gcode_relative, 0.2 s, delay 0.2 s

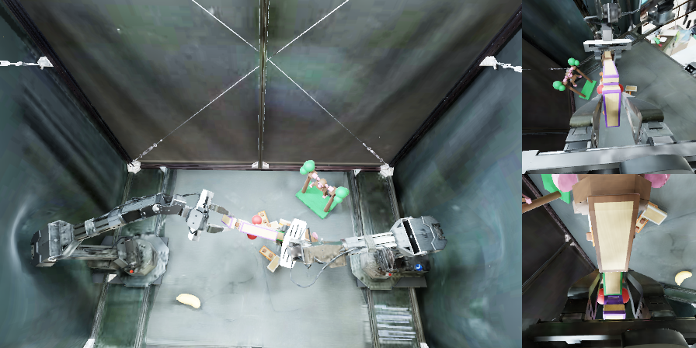R 45 -71 242, 44 25 -86, -88 30 -36, 31. L 56 96 351, -10 -88 -47, -88 30 -37, 30. Camera -223 8 1241, 45 -1 -89, 1 -100 2

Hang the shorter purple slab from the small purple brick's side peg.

T1 G91 G1 X0.0 Y0.0 Z0.0 A0.0 B0.0 C0.0 S0.0
T2 G91 G1 X-0.4 Y-1.9 Z-0.6 A0.0 B0.0 C0.0 S0.0
